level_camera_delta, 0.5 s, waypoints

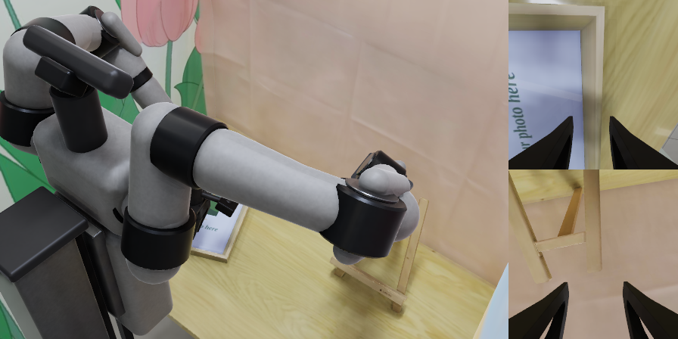R 271 828 805, 34 77 54, -71 -17 68, 45. L -145 1035 861, 0 97 -25, -28 -24 -93, 30. Camera 1097, 0 69 72, 100 0 0

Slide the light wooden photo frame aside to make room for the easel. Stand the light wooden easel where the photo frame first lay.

R524547535500497497501 L489536492498499500500
